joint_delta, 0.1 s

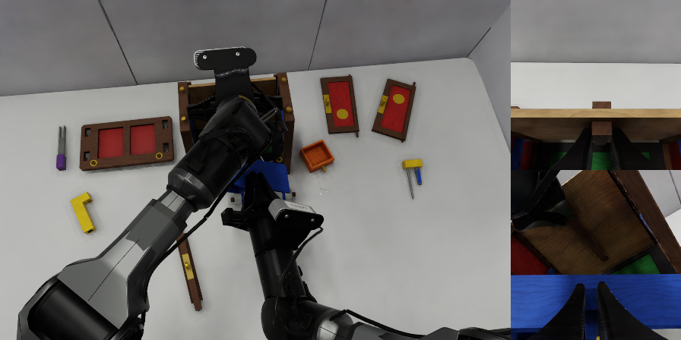R joints 60 116 -52 61 -61 7, 372 -18 170, 98 13 -16, 1 -81 -58, 8. L joints -40 131 -123 35 55 -54, 514 7 197, 68 1 -74, 2 -100 0, 12. Camera 156 6 760, 37 -4 -93, -9 -100 1

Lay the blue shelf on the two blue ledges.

R493512474493498484492 L500500500500500500488
